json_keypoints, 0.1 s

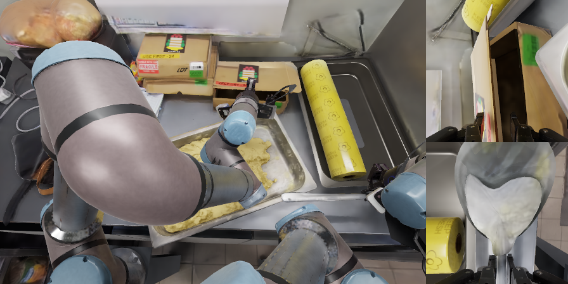R 235 -408 134, 0 1 -100, -100 -6 0, 16. L 602 -92 122, 83 -17 -53, -52 11 -85, 36. Camera 81 2 769, 43 4 -90, 4 -100 -3
{"right": {"points": [235.9, -409.2, 254.2, 253.3, -407.1, 134.2, 217.4, -409.3, 134.3]}, "left": {"points": [502.3, -70.9, 185.7, 587.3, -88.6, 98.3, 616.2, -94.9, 145.5]}}

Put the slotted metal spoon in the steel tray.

{"right": {"points": [252.0, -416.1, 254.3, 261.6, -416.5, 134.2, 241.4, -415.8, 134.3]}, "left": {"points": [492.0, -69.4, 196.4, 575.9, -86.9, 107.2, 607.2, -93.7, 158.5]}}
